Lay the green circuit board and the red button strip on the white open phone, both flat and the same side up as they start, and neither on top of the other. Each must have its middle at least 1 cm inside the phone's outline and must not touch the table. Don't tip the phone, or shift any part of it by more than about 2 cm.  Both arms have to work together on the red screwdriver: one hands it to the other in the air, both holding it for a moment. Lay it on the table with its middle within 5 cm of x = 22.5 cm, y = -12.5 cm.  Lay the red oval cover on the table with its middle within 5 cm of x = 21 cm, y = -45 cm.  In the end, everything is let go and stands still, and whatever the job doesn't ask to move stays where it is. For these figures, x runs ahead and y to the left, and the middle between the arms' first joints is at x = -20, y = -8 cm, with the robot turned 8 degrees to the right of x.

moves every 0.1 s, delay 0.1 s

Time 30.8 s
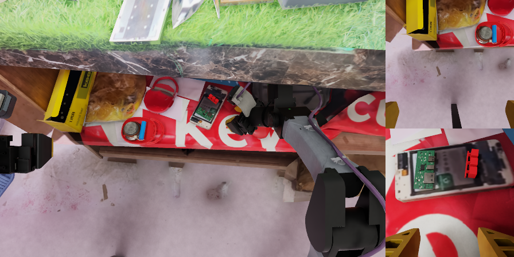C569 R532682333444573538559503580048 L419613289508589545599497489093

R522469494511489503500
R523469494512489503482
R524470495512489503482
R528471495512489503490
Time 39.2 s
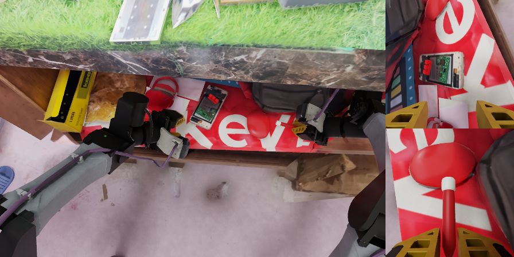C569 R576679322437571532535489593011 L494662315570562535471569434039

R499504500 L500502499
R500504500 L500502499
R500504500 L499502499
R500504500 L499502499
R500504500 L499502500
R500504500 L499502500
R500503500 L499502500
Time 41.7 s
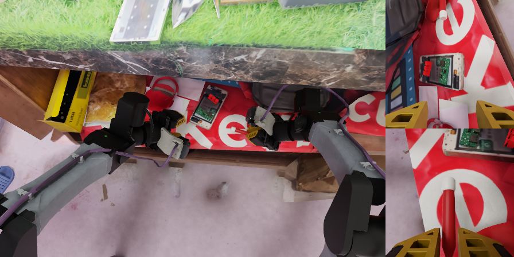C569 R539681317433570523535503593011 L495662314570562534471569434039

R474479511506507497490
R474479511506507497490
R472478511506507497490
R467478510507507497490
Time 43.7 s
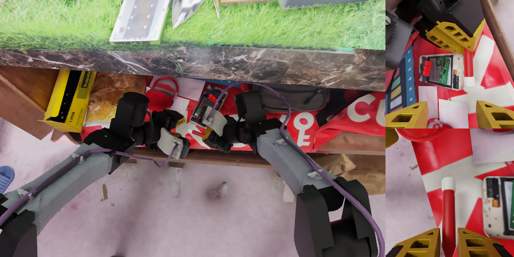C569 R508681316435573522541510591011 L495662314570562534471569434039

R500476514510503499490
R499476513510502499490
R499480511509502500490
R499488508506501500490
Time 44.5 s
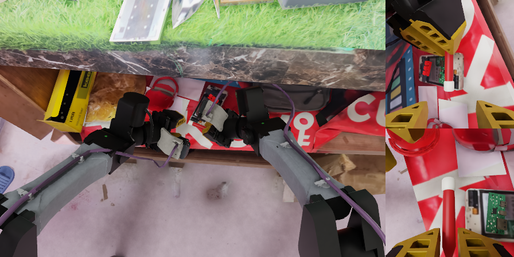C569 R508674320437571531544500590011 L495662314570562534471569434039

R499502499
R500503499
R500502500
R500502500
R500502500
R500502500
R500502500
R500502500 L502502501
R500502500 L504504502
R500502500 L510508506501501500500
R500502500 L516510510
L520508512
L521501515504501498500
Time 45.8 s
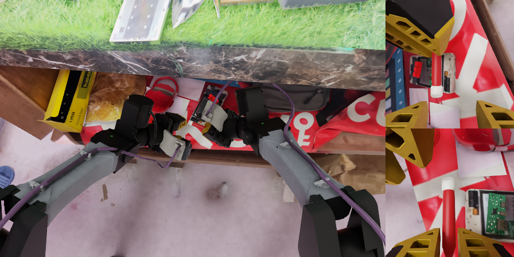C569 R508674320437571531544500590011 L496669314569565532468566432039

L520491518506500497500
L518485518507499496500
R500502499 L516486516506499496500
R499502498 L515487516505499497500
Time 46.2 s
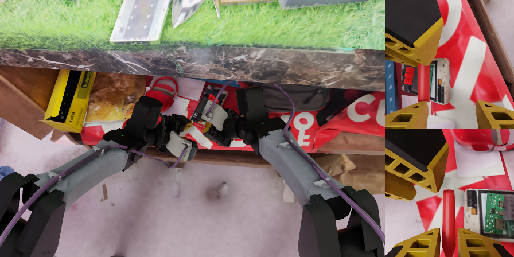C569 R508674320438572531544499590011 L499673315568566531467566432039

R498502498 L516488516505500497500
R497501497498498502490 L515488516505500497500
R495500495498498502490 L514489515505500497500
R493498495499497503490 L514488514506499497500
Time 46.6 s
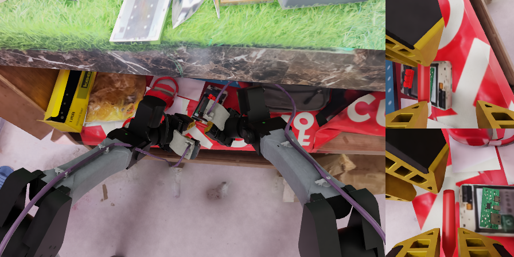C569 R510675321439573532546499589011 L501674316569566531467565432039

R493497494499497503490 L513486514506499497500
R493497494499497503490 L513486513506499497500
R493497494499497503490 L512486513506500497500
R493497494499497503490 L512486513506500497500
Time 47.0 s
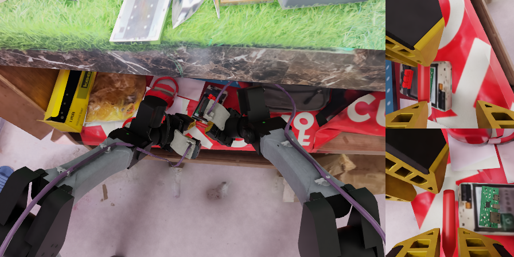C569 R511676321440573533546499589011 L502674317568566531467565432039

R493497494499497503490 L512486513506500497500
R493497494499497503490 L512486513506500497500
R492497494499497503490 L511486512506500497469
R492497494499497503490 L510486511505500497469
R493498494499497502490 L508489509504500497484
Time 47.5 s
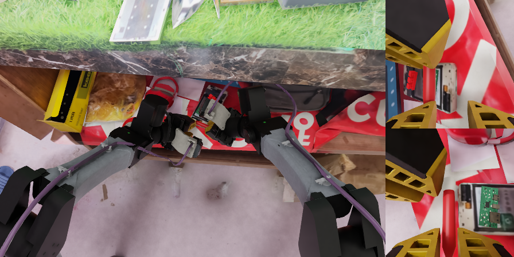C569 R510675321439572532546500589011 L503673318569565532468567433015

R497499496 L506492509503499498500
R497499497 L505492508503499498500
R497499497 L505492508504499498500
R497499497 L505492508504500498500
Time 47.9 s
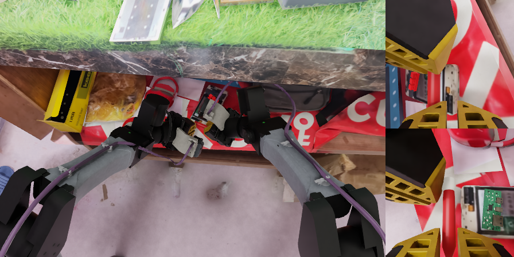C569 R510675321438572532545500589011 L503673318569565532468567433005

R497499497 L505492508504500498500
R497499497 L505492508504500498500
R497499497 L505492508504500498500
R497499497 L505492508504500498500
R498499497 L505492508504500498500
R497499497 L505492508504500498500
R498499498 L505492508504500498500
R498499498 L505492508504500498500
R498499498 L505492508504500498500
R498499498 L505492508504500498500
R498499498 L505492508504500498500
R498499498 L505492508504500498500
R498499498 L505492508504500498500
R498498498 L504491507504500498500
R498499498 L502491506504500498500
R497498498 L499489504504500498500
R498498498 L497488502504500498500
R498499498 L494485501504500498500
R498499498 L492483500504500498500
R498498499 L493482499504500498500
R498499499 L495481499504500498500
L496481500504501498500
L497482501504501498500
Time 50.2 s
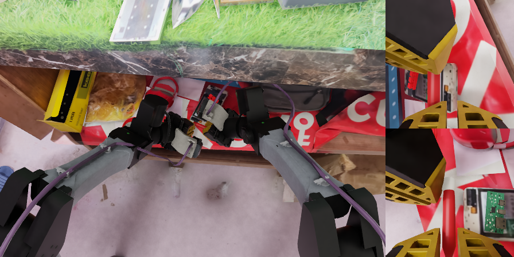C569 R509675320437571531545501590011 L503673317569565532468567432005

L497482501504501498534
L498482501504501498534
L499479504506501497520
R500502496 L501474508509501495500
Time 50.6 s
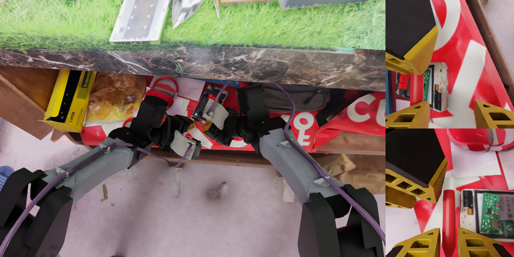C569 R509674322437571532545499589011 L502675315567568529467563430036

R500502496 L501474508509501495500
R500501496 L501474508509501495500
R500502496 L502475509509501495500
R500502496 L503476509509501495500
R500502496 L507479511509501495500
R500502496 L509481513509501495500
R500502496 L509482514509501495500
R500501496 L509483516509500495500
R500502496 L511485517509500495500
R500502496 L513487519509500495500
R500501496 L513488519509500495500
R499501496 L513488519508500496500
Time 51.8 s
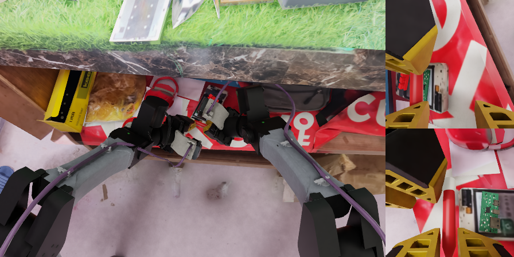C569 R509675322439572533546498589011 L502675316568568529467563430037

R497500495 L513487518508500496500
R496499494498498502490 L511487517508500496500
R494499493498497503490 L509486516508499496500
R494499492498497503490 L509486516508499496500
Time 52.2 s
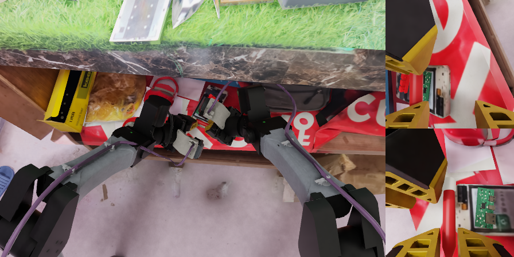C569 R511675323440572534547497588011 L503676317568567529467564431037

R494499493498497503490 L509486515508499496500
R494499492498497503490 L509486515508499496500
R494499492498497503490 L509486515508500496500
R494499492498497503490 L509486515508500496500
R494499492498497503490 L509485515508500496500
R494499492498497503490 L509485515508500496500
R494499492498497503490 L509486515508499496500
R494499492498497503490 L509486515508499496500
R494499492498497503490 L509486515508500496500
R494499492498497503490 L509486515508500496500
R494499492498497503490 L500500500500500500500
R494499492498497503490
R494499493498497503490
R494499492498497503490
R494499492498497503490 L498498500
R494499492498497503490 L497497499502500500500
R494499492498497503490 L492493496503500499500
R494499492498497503490 L487490494504499498500
R494499493498497503490 L483484492506499498500
R496499496499498502490 L483478493507500497500
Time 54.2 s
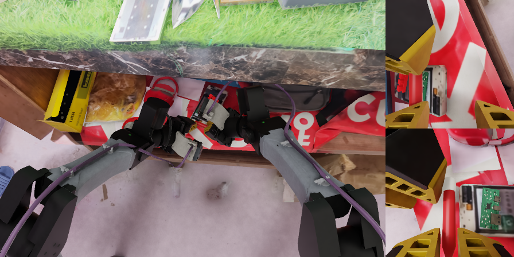C569 R509675321439572532545500589011 L502676315568567529467564431037

L486473500508500497511
R505501502 L490470506508500496511
R508503504501503497490 L494467511508500496507
R509504503500503497490 L496463514508500496500
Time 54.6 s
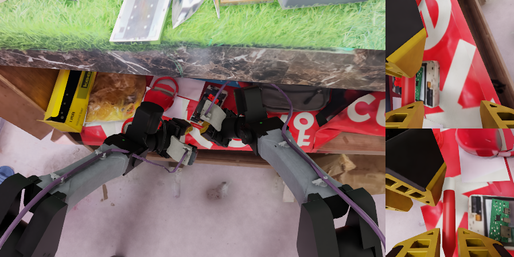C569 R506674320434569529542501591011 L499675312568567529467564430047

R509504503500503497490 L497462515508500496500
R509504503500503497490 L497461516509500496500
R509504503500503497490 L498461516509500496500
R508504503500503497490 L498461516510500495500
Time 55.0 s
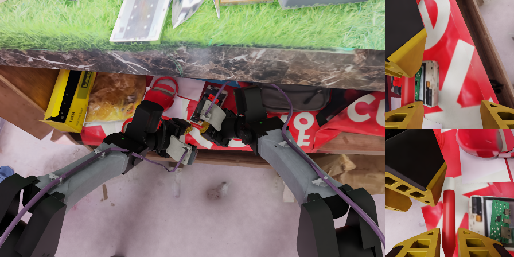C569 R506674320434569529542501591011 L499675312567568528467562429047

R508504503500503497490 L498462516510500495500
R508504502500503497490 L498462516511500495500
R508504502500503497490 L498462516511500495500
R508504502500503497490 L498462516511500495500
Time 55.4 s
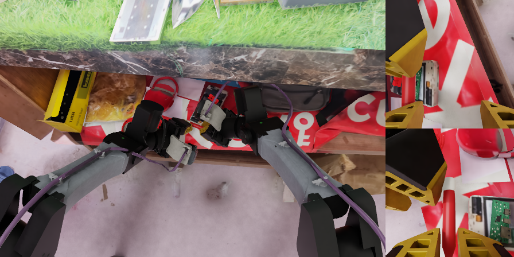C569 R506674320434569529542501591011 L499674312567568528467562429047

R507503503500503497490 L499466514510500495500
R505499505501503498490 L500479506506501497500
R504495510503503499490 L502500494
R504495510504502499490 L502513490495502502500
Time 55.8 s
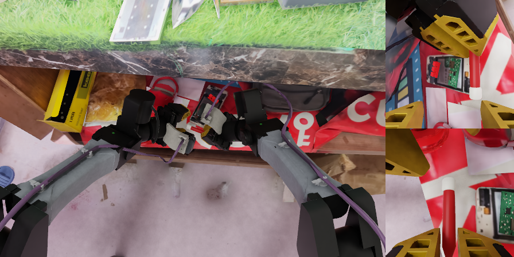C569 R507676317435571526542504591011 L498662319571560538472573438048

R503495510504502499490 L501514490495502502500
R502495509504502499490 L500514491495502502500
R501495508503502500490 L499514492495501502500
R500494507503501500490 L499513492495501502500
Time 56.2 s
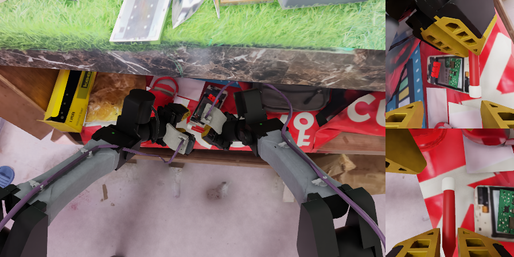C569 R508676318436572527543503590011 L498662319571560538471573438048

R499494507503501501490 L499512494495501501500
R499495506 L499510495496501501500
R499495505 L500509496497500501500
R499496504 L500508498
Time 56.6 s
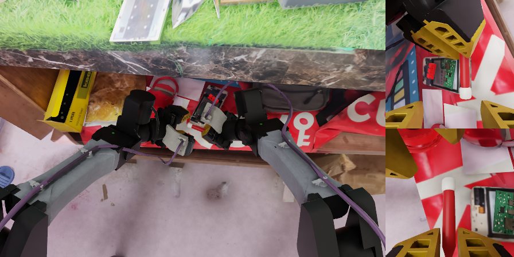C569 R508676319437572529543502590011 L498663317571561536470571436048

R500497502 L499507499
L500506499
L500504499
hold
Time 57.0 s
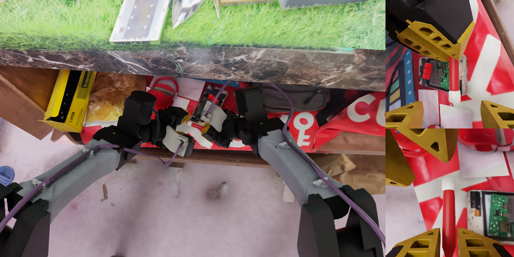C569 R507675320436571530543501590011 L498665317570562535470570435048

hold
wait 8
L501500502
L502502503
L506505505
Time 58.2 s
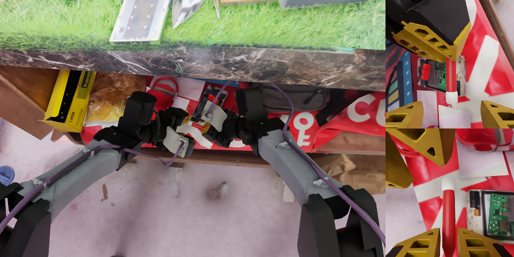C569 R508675320437571530544501590011 L498665316570563534469569435048

L510507508
L513506511
L514502514503499498500
L513494518505498497500
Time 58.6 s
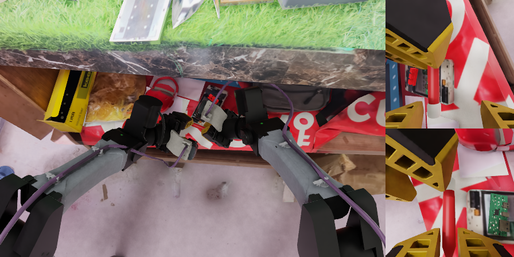C569 R508675320437571530544501590011 L500672315569566531467566433048

R499501499 L512490519505498497500
R497500498 L510491518505498497500
R496500498 L509492517504498498500
R497500498 L509493516504498498500
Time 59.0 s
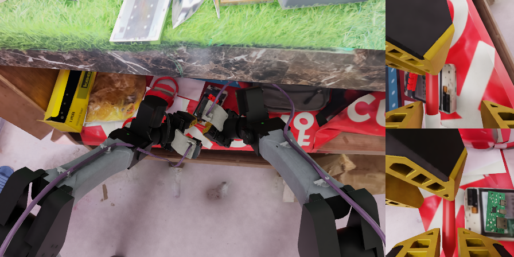C569 R509675320437572531545500590011 L503674317570564531468567434048

R498500499 L509492515504498498500
L509491514504498498500
L508489513504498498500
L507488513504499498500
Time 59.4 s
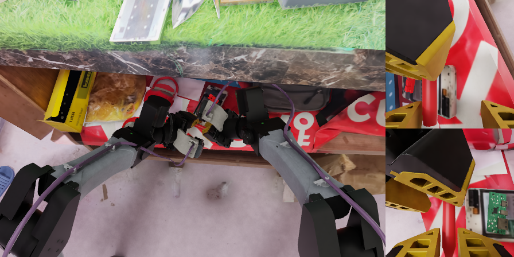C569 R508675320437571530544501590011 L504675318569565532468567433048

L505487513504499498500
L505486512504499498500
L505486512504499498500
L504486512504499498500
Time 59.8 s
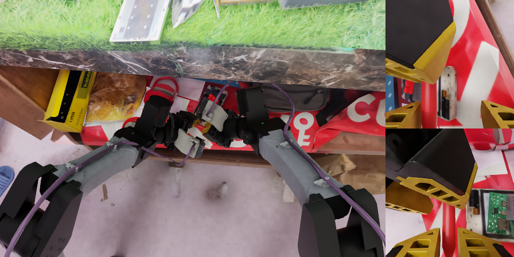C569 R508675320436571530544501590011 L505675319569565532468567433048

L503488510503499498500
L501494505
L500498503
L500499502
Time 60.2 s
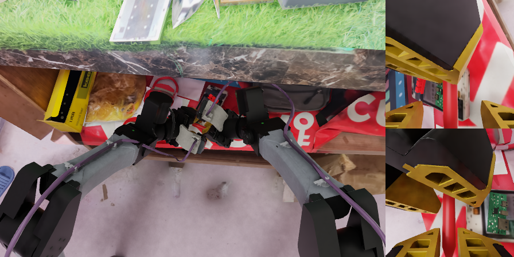C569 R508675320436571530544501590011 L506673321570563534469570435048

L500499502
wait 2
L500499501501500500460
L500499500501500500460
L500499500501500500478
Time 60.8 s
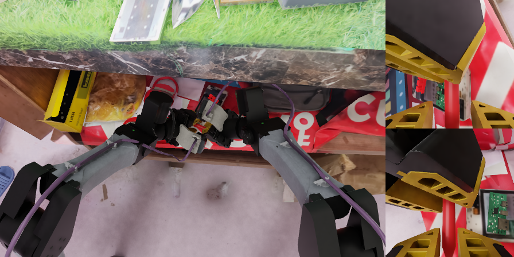C569 R508675320436571530544501590011 L506672321570563534470570435021

hold
hold
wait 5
R500501499500499499514
R500501499500499499514
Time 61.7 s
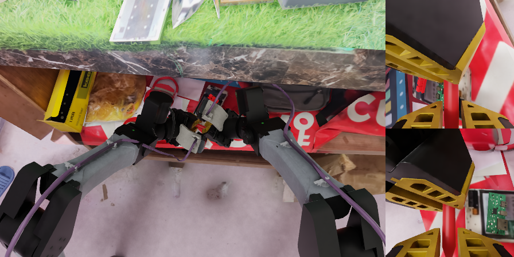C569 R508674320437571531544501590012 L506672321570562535470570435012

R500501499500499500512
R501502499 L499502498
R501503499 L499503497
R501502499 L499503497
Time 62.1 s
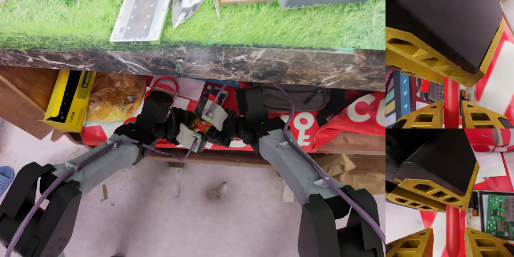C569 R508674320436571531544501590024 L506672322570561536470571436012

R505501497 L499503497
R509500496 L499503497
R520497491499501500500 L499503497
R531494486 L499503497
R539492485498505500500 L499503497
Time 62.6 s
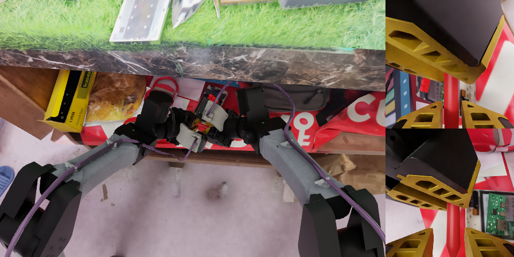C569 R509674319436571530543500590024 L506672322570561536470571436012

R540492487499508500500 L499503497
R534497492499514500500 L498503497497499500490
R530503496498519500500 L497503497496498501490
R529505504499524500500 L495504497492496501490
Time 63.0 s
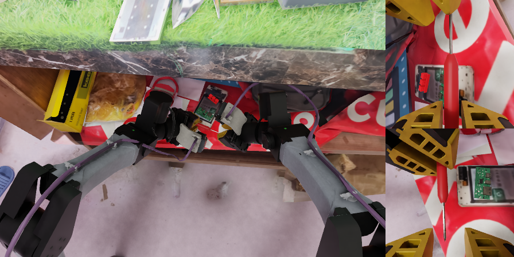C569 R521672316439571534551502586024 L506672322570562535470570436012

R531504512501528499500 L493505496488493501490
R532502516502530499500 L490504497483489501490
R533500518503531499500 L489502499481486501490
R535500519503533499540 L489499501480485501490
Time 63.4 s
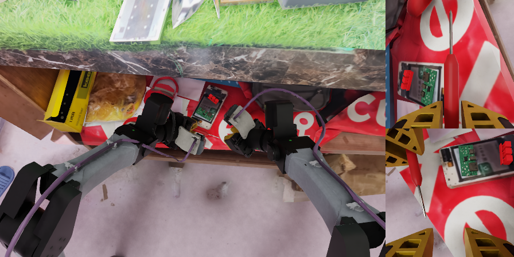C569 R527675316448573544567504574024 L504676319567568530471561426012

R537500519503534499540 L489497504480484501490
R537500519503534499540 L486499503478482502490
R537499518504534498530 L484503502476481503490
R538499518504535498520 L483507500475482503490
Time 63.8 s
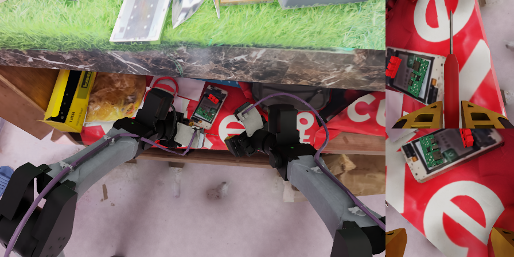C569 R535677319462575554584505553079 L501675318561575525480545413012

R540499517504535498506 L483511499474482503490
R540498516505535499500 L483512497474482504490
R540499515505535499500 L484511496474483503490
R539500513504533498500 L486512496476484503490
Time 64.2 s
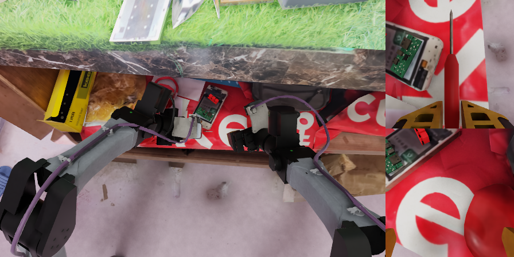C569 R544679323478576562596504529092 L497677319555582517493525403012

R536500513504531498500 L487513496479486502490
R530500510504524498500 L491511496484490501490
R524500509504519498500 L495511497488493500490
R519500508504514498500 L498508499492495499490
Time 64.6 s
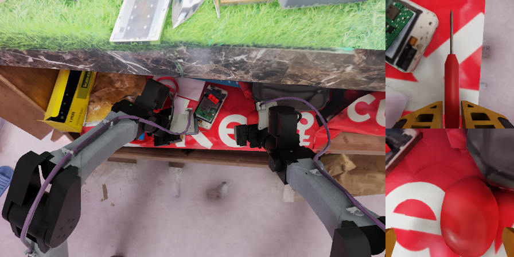C569 R551679324493576565600503508092 L493681318550586509504508400012

R517501507504512498500 L500508502494496499490
R516501507504510498500 L500508503495496498490
R514501507503509498500 L500506503496497498490
R513501507503508498500 L501506504496497498490
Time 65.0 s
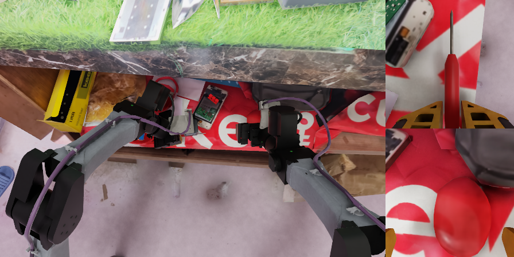C569 R552679324497575566600502503092 L493684317548587507507504400012

R513501506503508498500 L501507504497498498490
R512501506503507498500 L502507503497498498490
R512501506503507498500 L502505504498498498490
R510502506503506499500 L502502505499498497490
